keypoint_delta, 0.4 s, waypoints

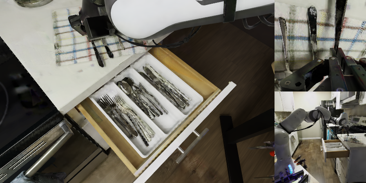R -134 387 377, -37 92 13, -85 -28 -45, 7. Camera 429, 0 89 45, 100 0 0

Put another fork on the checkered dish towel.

R488511510494499486507502493
